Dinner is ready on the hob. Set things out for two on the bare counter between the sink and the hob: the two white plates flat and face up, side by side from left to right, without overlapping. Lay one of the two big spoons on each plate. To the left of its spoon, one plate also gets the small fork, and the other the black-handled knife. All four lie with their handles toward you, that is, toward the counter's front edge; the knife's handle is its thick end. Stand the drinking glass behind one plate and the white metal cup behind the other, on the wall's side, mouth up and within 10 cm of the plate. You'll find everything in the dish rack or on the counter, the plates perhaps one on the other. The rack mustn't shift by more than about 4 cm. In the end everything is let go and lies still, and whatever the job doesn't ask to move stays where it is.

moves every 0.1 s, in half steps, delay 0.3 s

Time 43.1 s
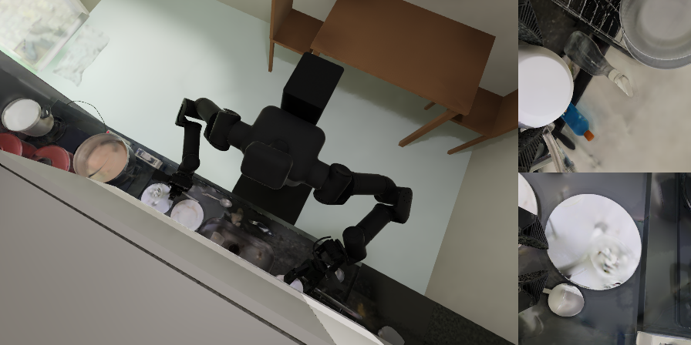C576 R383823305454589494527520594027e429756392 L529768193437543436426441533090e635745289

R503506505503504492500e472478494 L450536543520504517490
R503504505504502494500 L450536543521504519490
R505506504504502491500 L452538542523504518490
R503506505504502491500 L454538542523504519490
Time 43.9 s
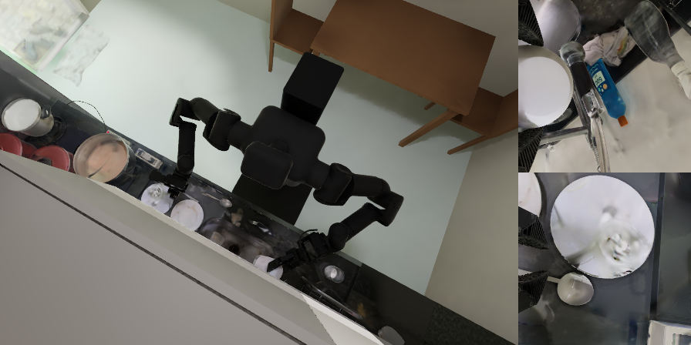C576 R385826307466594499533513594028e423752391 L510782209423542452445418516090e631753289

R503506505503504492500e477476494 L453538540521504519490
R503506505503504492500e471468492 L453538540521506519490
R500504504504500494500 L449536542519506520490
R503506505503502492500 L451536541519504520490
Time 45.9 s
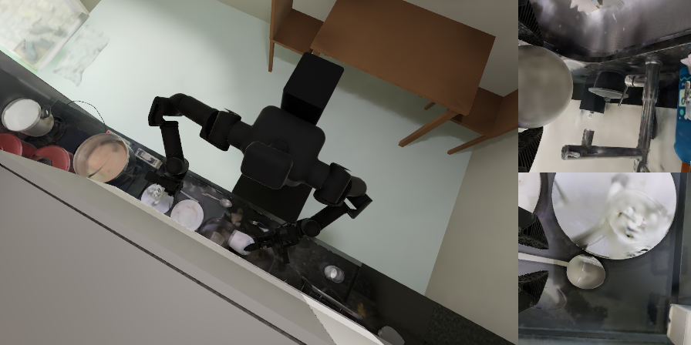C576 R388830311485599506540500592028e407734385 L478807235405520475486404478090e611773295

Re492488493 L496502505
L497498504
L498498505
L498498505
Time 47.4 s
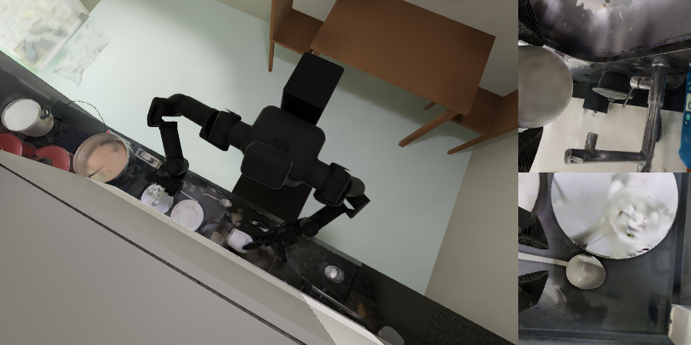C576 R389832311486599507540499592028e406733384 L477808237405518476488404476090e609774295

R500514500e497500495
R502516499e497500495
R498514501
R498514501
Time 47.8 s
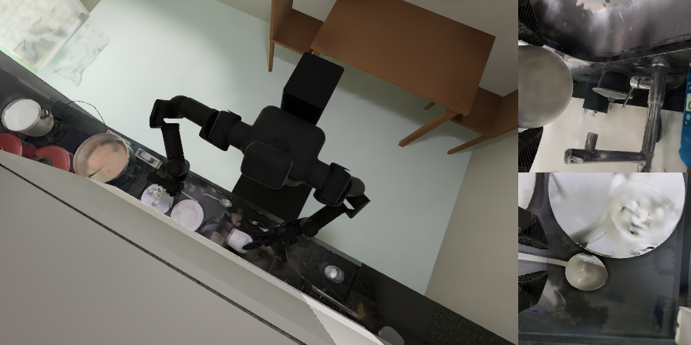C576 R389835311486599507540499592028e407736383 L476808237405518476488404476090e609774295

R500514500
R500508500
hold
hold
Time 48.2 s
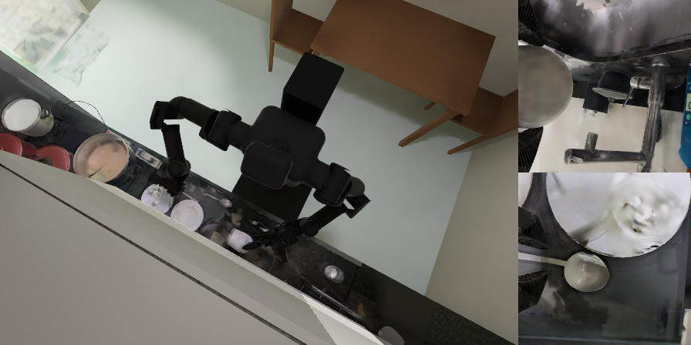C576 R389838311486599507540499592028e407737382 L476808237405518476488404476090e609774295

hold
R500502500500500500472
R500502500500500500472
R502502504500500500480
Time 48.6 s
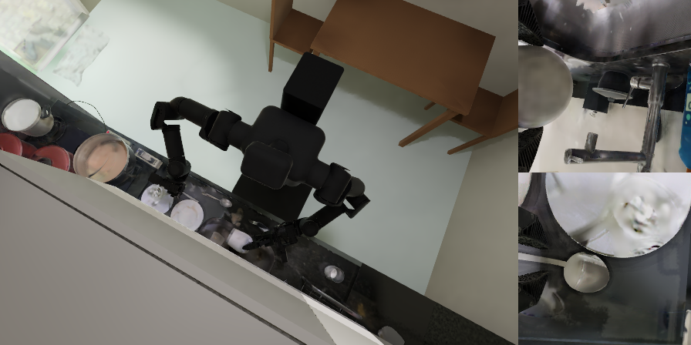C576 R389839311486599507540499592028e407738382 L476808237405518476488404476090e609774295

R502502504500500500493
R502500504500502500493
R502500504500502500493
R506496512
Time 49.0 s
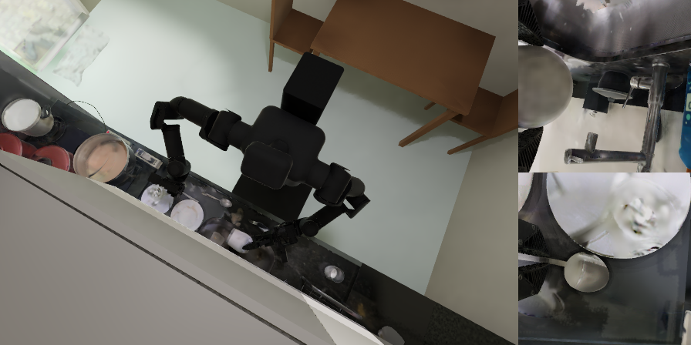C576 R389838311486599506540500592008e407737382 L476808237405518476488404476090e609774295

R513490520
R509474518
R503462510
R497454504
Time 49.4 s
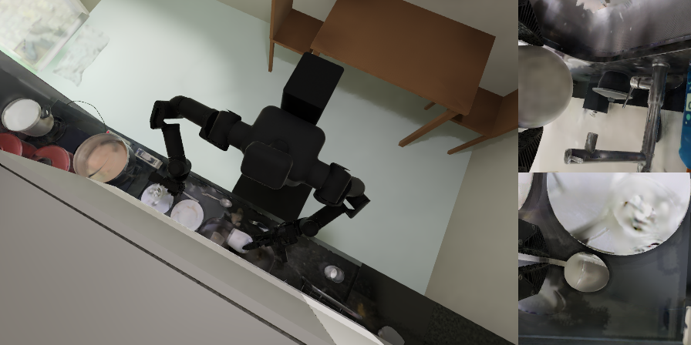C576 R390837312486599506541500591008e407735383 L476808237405518476488404476090e609774295

R500454504
R500472504
R501494506
R503502505
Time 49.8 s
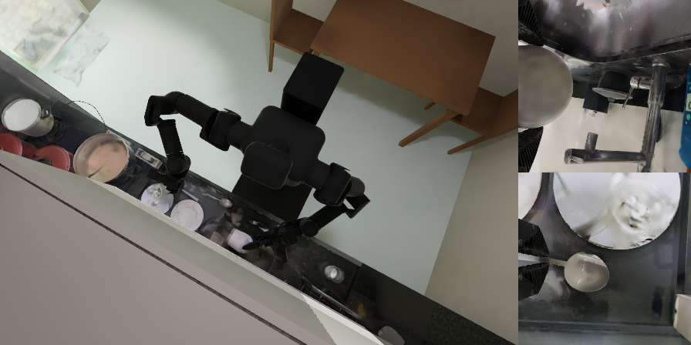C576 R391830313486599506541500591008e405728384 L476808237405518476488404476090e609774295

hold
hold
hold
R491498500500484500493
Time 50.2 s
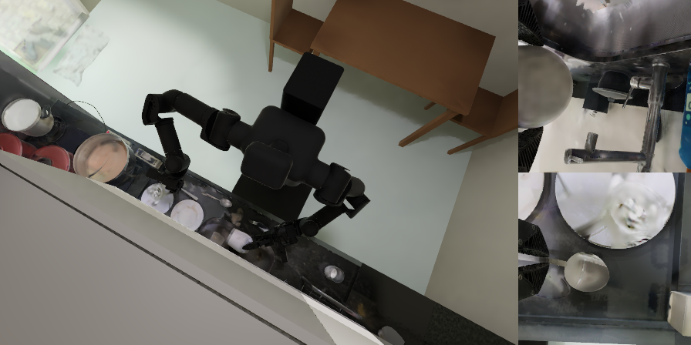C576 R391828314486599507541500591008e404724384 L476808237405518476488404476090e609774295

R482498500498466501493
R476502510501462502493
R480506522503466501493
R476504515501466502493
R473502509498466501493
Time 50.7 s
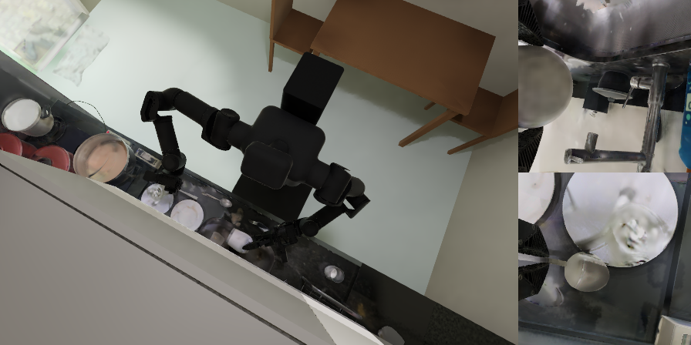C576 R388826312484599502525502597008e404723386 L476808237405518476488404476090e609774295

R469502505498466501493
R466500504499466503493
R464500500499464503493
R462500497501464502493
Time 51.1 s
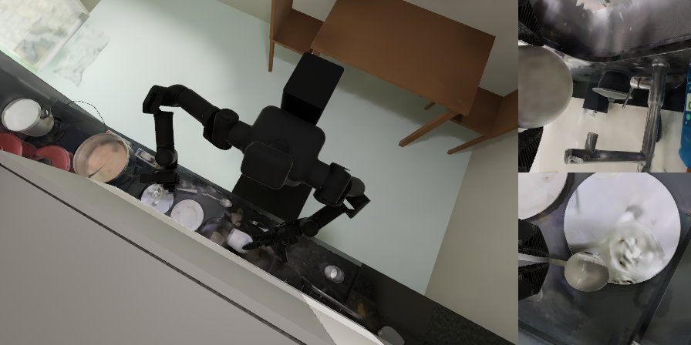C576 R384827313484599497498503600008e407723390 L476808237405518476488404476090e609774295

R459500494501464502493
R457500491501462502493
R454502490504462503493
R451500487504464503493
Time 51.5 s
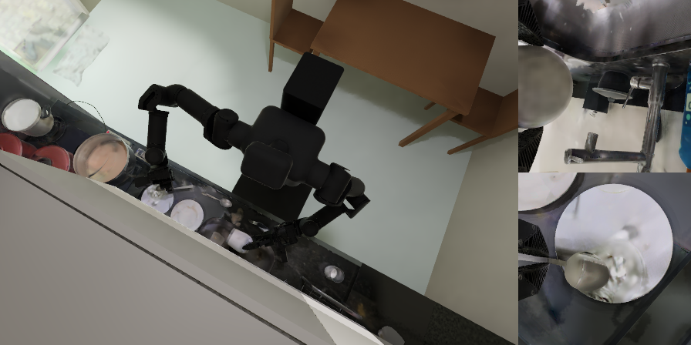C576 R378827312485598491471504596008e406721388 L476808237405518476488404476090e609774295

R453500488503464501493
R454500490504462503493
R457500491504462503493
R460500491504462503493
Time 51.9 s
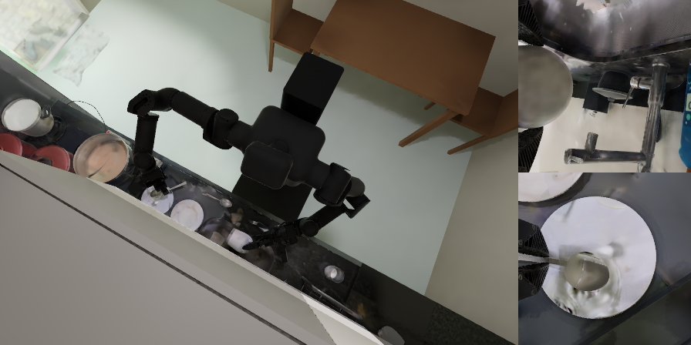C576 R370828309487598488446504584008e400715379 L476808237405518476488404476090e609775295

R461500495505462502493
R466500495505462502493
R466502495504464503493
R470504498504464503493
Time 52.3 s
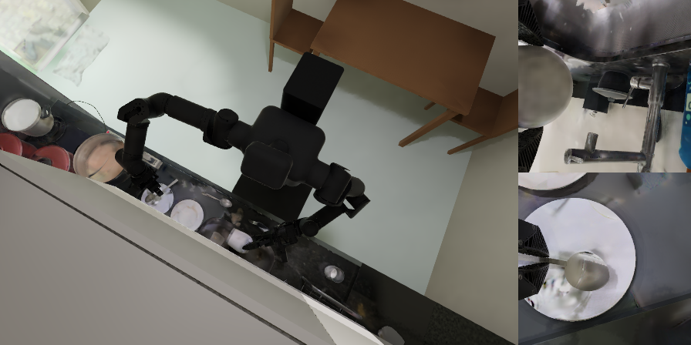C576 R362827306490598485424502565007e396709369 L476808237405518476488404476090e609775295

R471512497505466502493
R476516497504472503493
R483514502504482503493e498504479
R493516508503492501494
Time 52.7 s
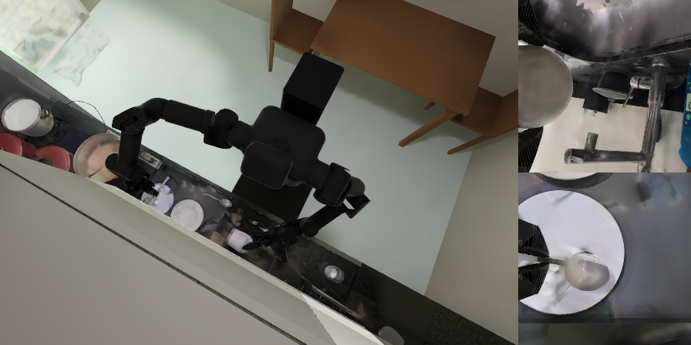C576 R356828304493599484410501543007e394706360 L476808237405518476488404476090e609775295

R497518504
R497518504
R496516502502498499494
R496516502
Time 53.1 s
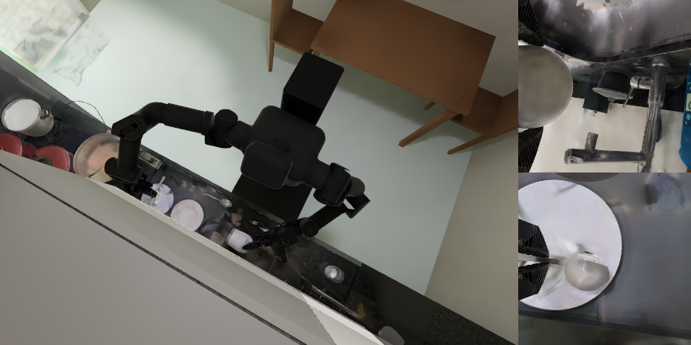C576 R353831303494599485405499532007e394706355 L476808237405518476488404476090e609775295

R496516502
R499510503
R499506503
R501506506
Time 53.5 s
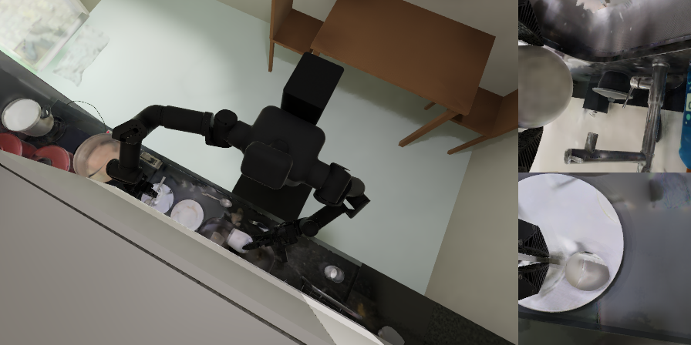C576 R353834303494599485405499531007e394707353 L476808237405518476488404476090e609775295

R501506506
R504506507
R504506507
R504506507
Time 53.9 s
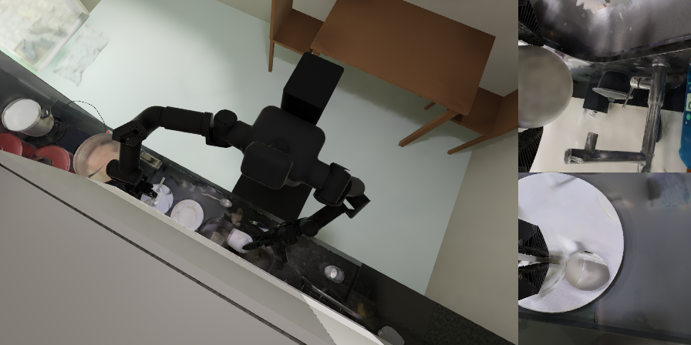C576 R352834302494599485405499531007e393707352 L476808237405518476488404476090e609775295

R504504507
R504504507
R504506507
R504506507
R504504507
R504504507
R504506507
R504504507502498499540
R504504507502498499540
R501502506500500500540
R499498503500500500540
R500472500500500500540
R501446497500500500540
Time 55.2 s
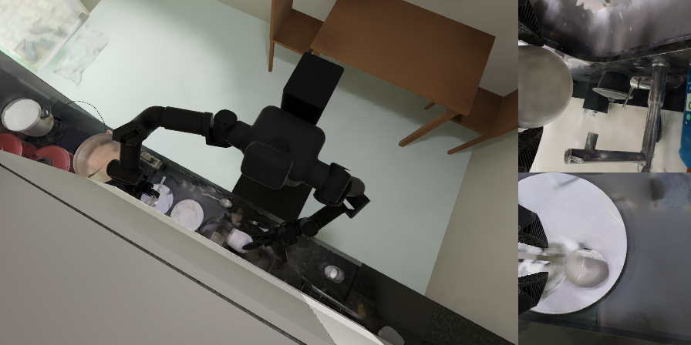C576 R353835303495599485405499530037e394707352 L476808237405518476488404476090e609775295

R515440481495506496528
R532446470494510492515
R547466465494510488506
R554482461493512486500
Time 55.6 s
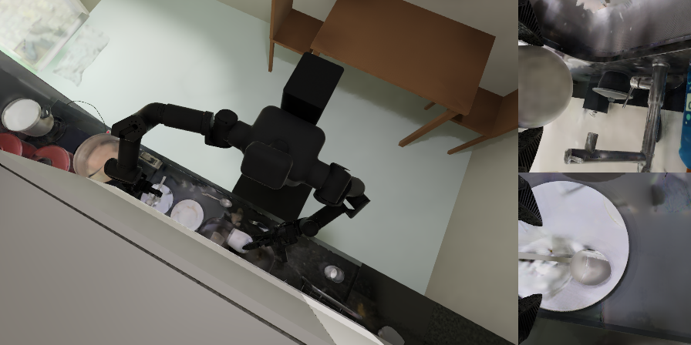C576 R354829304496599486405500531084e394705355 L476808237405518476488404476090e609775295

R559494466495512485500
R560498467495512485500
R561498469495512485500
R561498469495512485500
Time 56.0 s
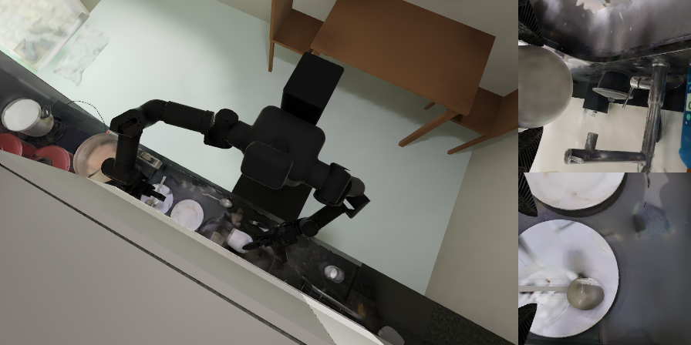C576 R364823297504598482409510539095e394704357 L476808237405518476488404476090e609775295

R561496469493514486500
R561496471491514487500
R562496473488514486500
R562494473486514487500
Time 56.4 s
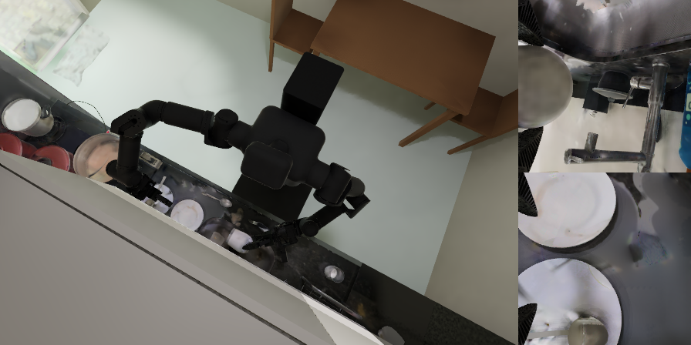C576 R377823291513597477415522547095e394704358 L476808237405518476488404476090e609775295

R563494474486514487500
R563492474485516488500
R563492474484516490500
R566490475483516489500
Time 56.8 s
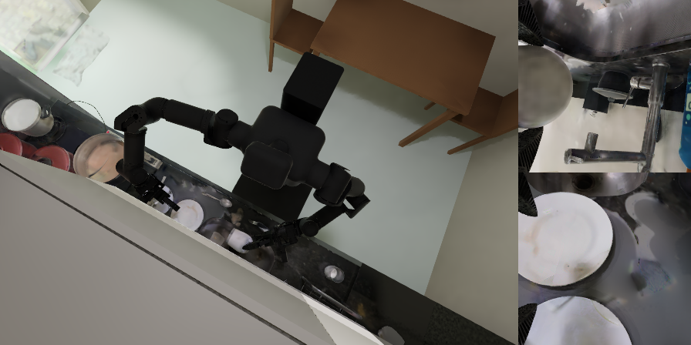C576 R389822285519593468423534553095e395707363 L476808237405518476488404476090e609775295

R566490475481516489500
R565492478481518489500
R570492482481518489500
R570492482479518490500
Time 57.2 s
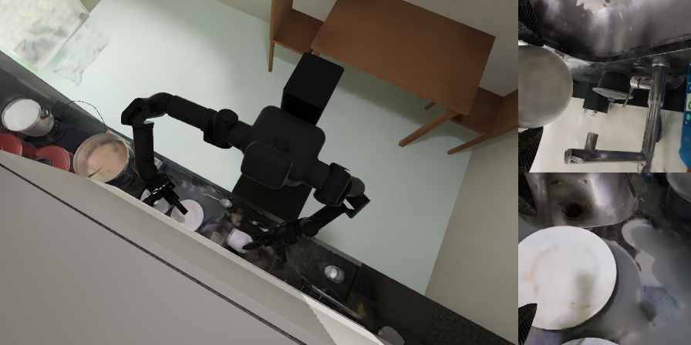C576 R402820279521587455432546557095e397711372 L476808237405518476488404476090e609775295

R570490482479516490500
R571490484480516488500
R571490484480516488500
R573492485480516488500
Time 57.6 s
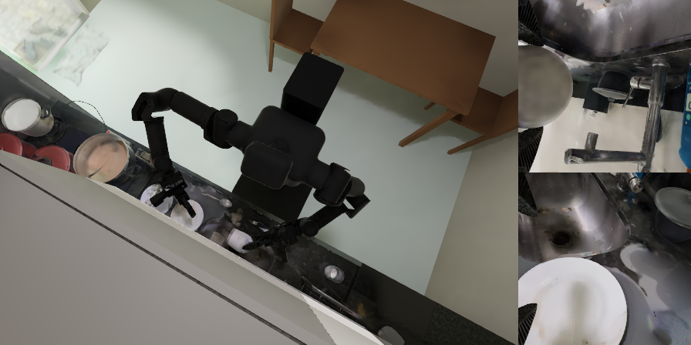C576 R414818274519578440442558557095e401716381 L476808237405518476488404476090e609775295

R576490486481516485500
R577490488483514484500
R577490488483512484500
R581494492485510483500
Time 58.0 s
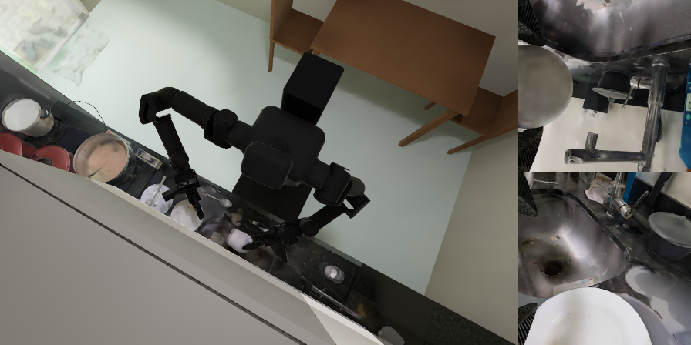C576 R427815269515565426455571554095e401717381 L476808237405518476488404476090e609775295

R585496495485508479500
R587494494484510477500
R581490492485510476500
R584488493484508472500
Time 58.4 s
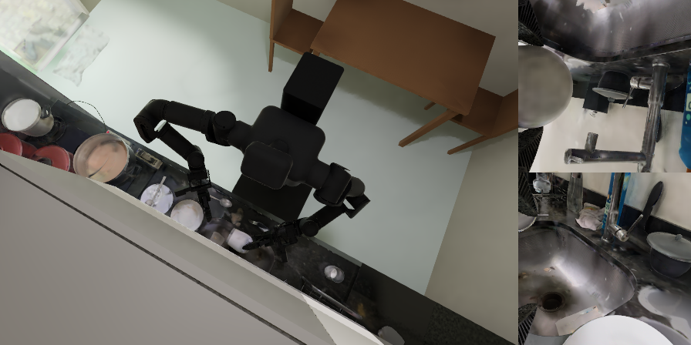C576 R439811264512552415470583546095e396717365 L476808237405518476488404476090e609775295

R550492497489504483500
R545494500492504484500
R540484491488508481500
R546486492490506480500
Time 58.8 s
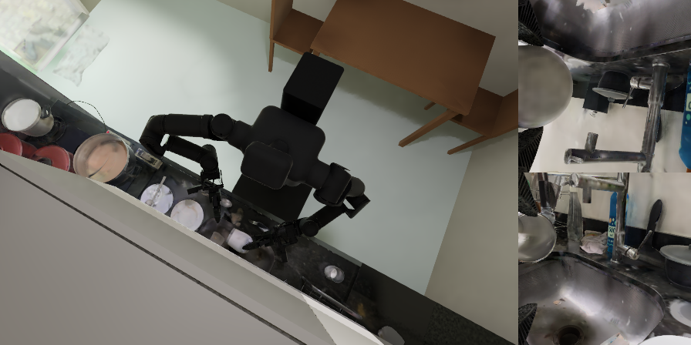C576 R452808262513539409487592537095e396726354 L476808237405518476488404476090e609775295

R528494497495502489500
R521494496495502491500
R520490494493504490500
R520490494493502490500
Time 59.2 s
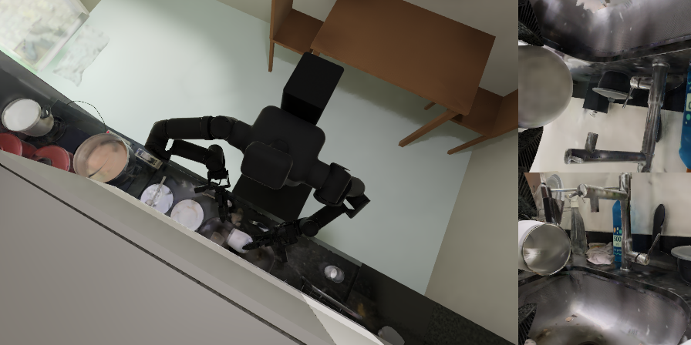C576 R460806261513531406499595531095e397733351 L476808237405518476488404476090e609775295

R516494496495502494500
R513494495495502494500
R516494496496502493500
R514494497496502493500
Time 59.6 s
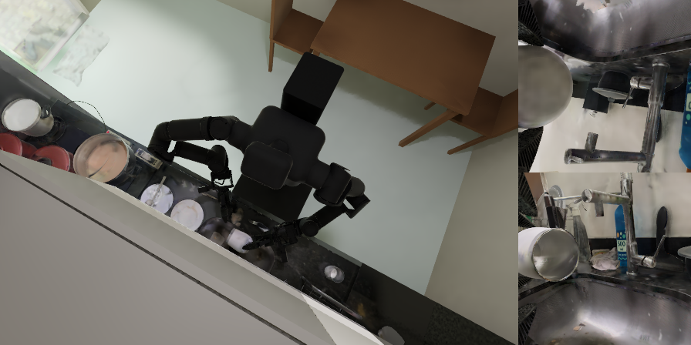C576 R464804260513527404505596527095e399737350 L476808237405518476488404476090e609775295

R513492495495502494500
R507496496
Re503506510
Re503504510
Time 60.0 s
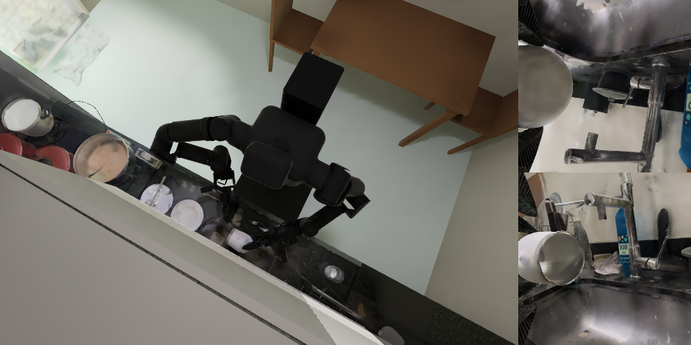C576 R466803259513523404510596525095e400740350 L476808237405518476488404476090e609775295

hold
hold
hold
hold
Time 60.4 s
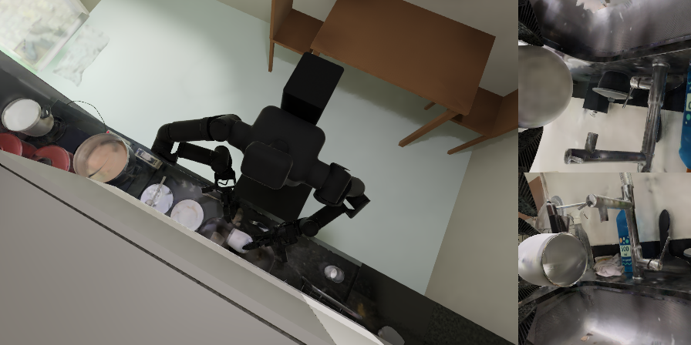C576 R467803259513522403511596524095e400741350 L476808237405518476488404476090e609775295

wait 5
R502504481
R502508461501502502500
R506508450
R509508448
R508508453e513524486
R507504461500502500500e513524495
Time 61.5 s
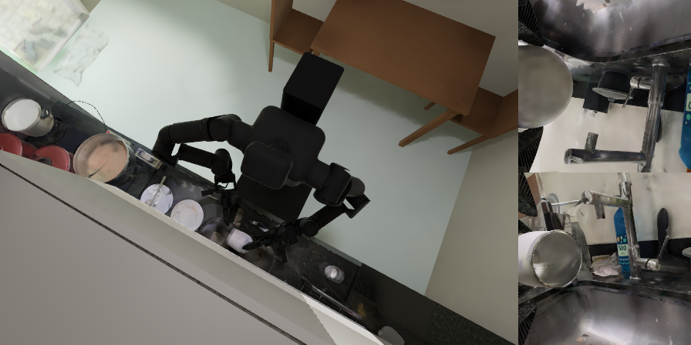C576 R467804254512523403511596524095e401743348 L476808237405518476488404476090e609775295

R502508474
R506506486
R504504487
R503506485
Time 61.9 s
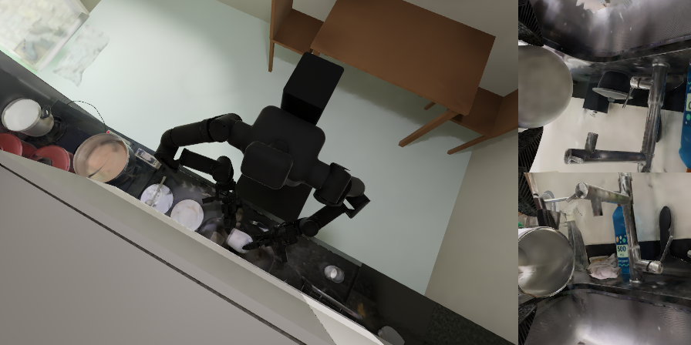C576 R467805245511523403510597524095e403746344 L476808237405518476488404476090e609775295

R503504485e506512504
R503502485e508514507
R501506488
R501506488
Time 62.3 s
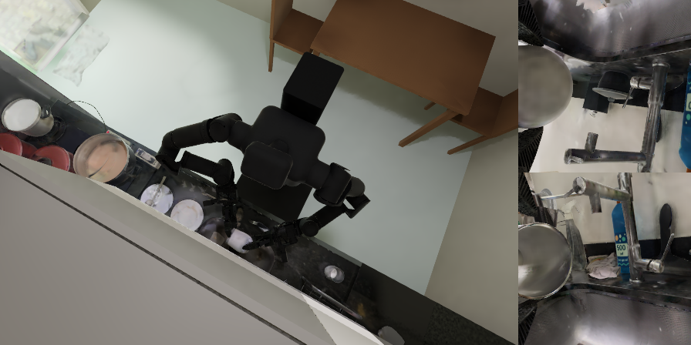C576 R468806242511523403511597524095e404748342 L476808237405518476488404476090e609775295

R504504491
R504502495
hold
hold
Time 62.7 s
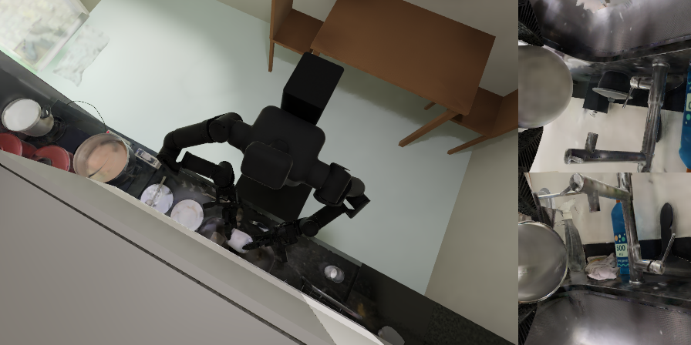C576 R468807239510523403511597524095e405749343 L476808237405518476488404476090e609775295

hold
R500502500500500500460
R500500500500502500460
R500500500500502500460
R502498499500500500460
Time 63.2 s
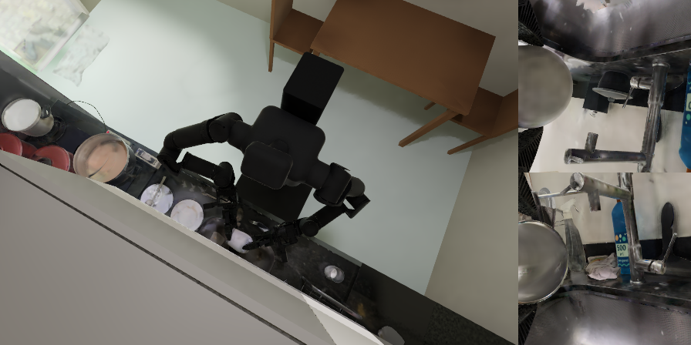C576 R468807239511523403511597524093e405750342 L476808237405518476488404476090e609775295

R502498499500500500460
R502498499500500500460
hold
hold
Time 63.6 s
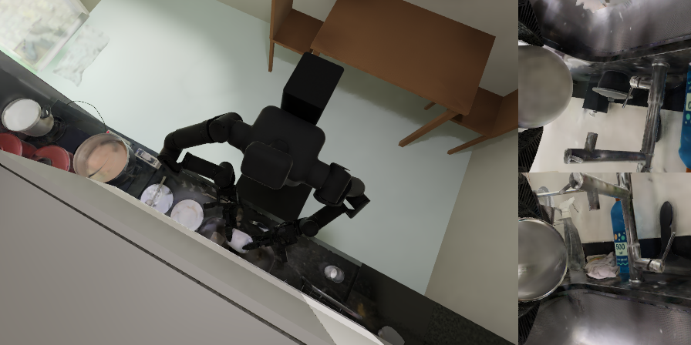C576 R468807239510523403511596524085e406750342 L476808237405518476488404476090e609775295

hold
hold
L501500502500500500514
L501500502500500500505
L501500502500500500505
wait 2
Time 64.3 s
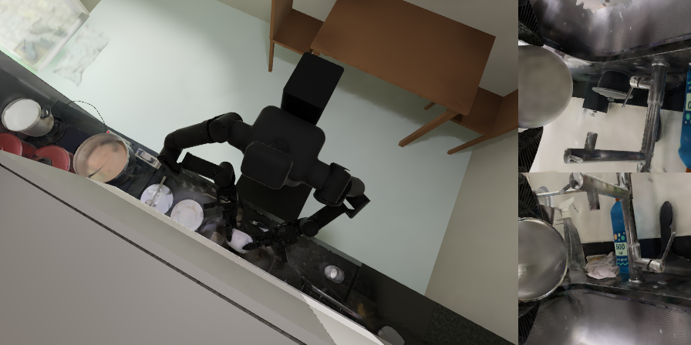C576 R468807239510523403511596524085e406750342 L476807237405518476488404476091e609775295

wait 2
L522496504
L546492510
L558492513
L559492515
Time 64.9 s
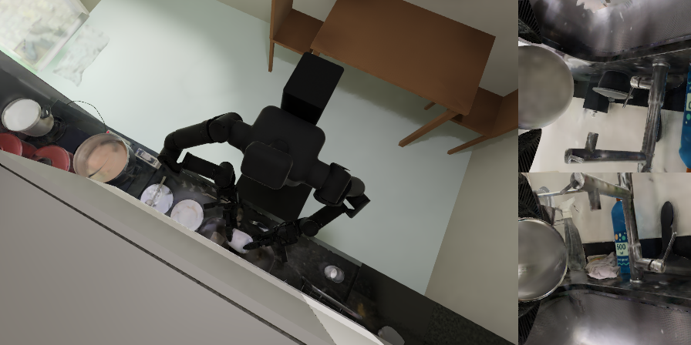C576 R468807239510523403511596524085e406750342 L477807237405518476488404476094e610774296

R471500504 L558494513
R443500507 L558496513
R419502508502502508490e475460548 L560498508497500495500
R419500508504502512490e479462547 L562502502495500491500
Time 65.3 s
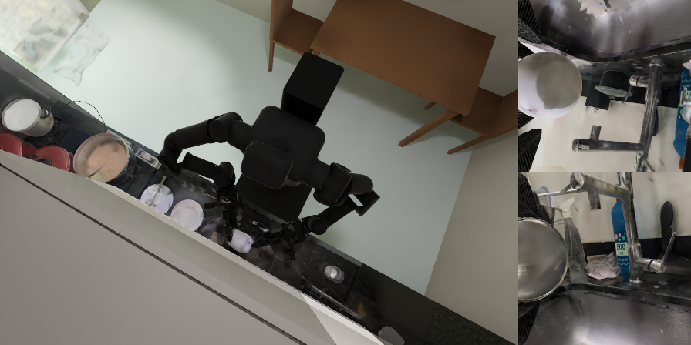C576 R468807239511523403511596524085e405749343 L488805240405517476488404476094e618767298

R421502509506502512490 L561506496492500488500
R423502508506502512490 L559512492491500487500
R422500506505502513490 L559514488490500485500
R423500508505500515490 L558514486490500485500
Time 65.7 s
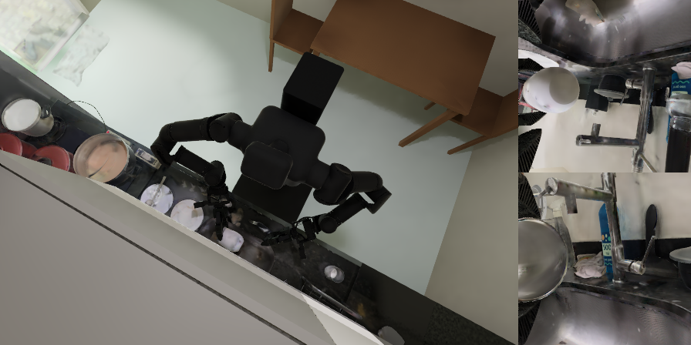C576 R455807241510526404507596526085e401742350 L499804241405520475485404479094e626759300

R423500508507500514490 L558514486490500485500
R423500508507502514490 L558514486490498485500
R420500507505502515490 L558514486490498485500
R423500508505500515490 L558512486489500483500
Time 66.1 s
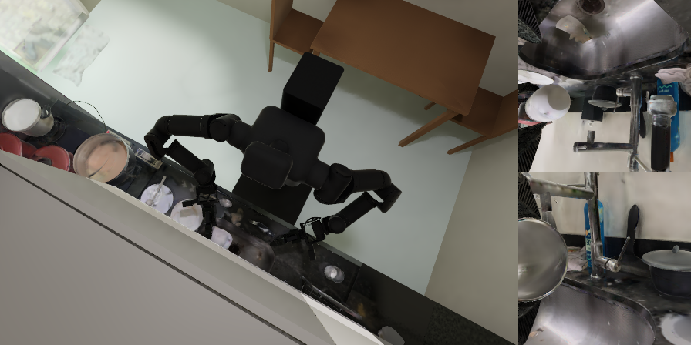C576 R441808243508531405498595531085e398734357 L511807238408528474475404485094e632751300

R421500509506502517490 L560512485487500484500
R421500509506502517490 L560512485487500484500
R425502507508500516490 L559514488487498484500
R422502506508500516490 L558512486487498484500
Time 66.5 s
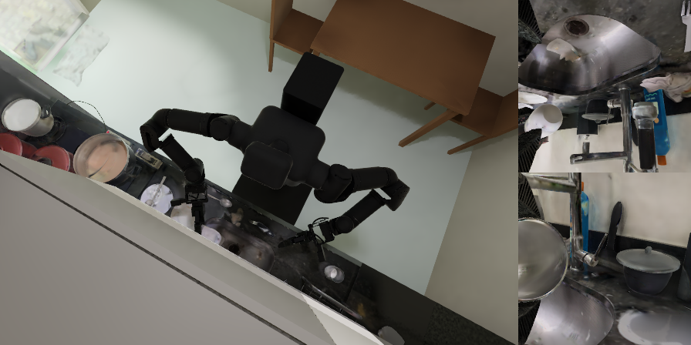C576 R426808244504536407488593535085e397728362 L522809236411535471465407493094e636743302

R422498506507500519490 L560512485487498484500
R420498507508502521490 L559510483486498482500
R422498506507502519490 L558510486485496483500
R424498505507500519490 L558510486485496483500
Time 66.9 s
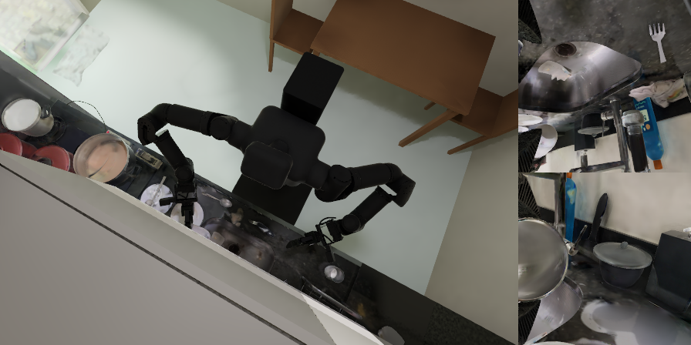C576 R412809246501542409478589540085e397724366 L534812233416542467455411501094e638737306

R422498506508500521490 L560510485485496483500
R420498507509500522490 L560508485482498482500
R423498508509500522490 L560510485482498482500
R423498508509500522490 L558510486482496482500
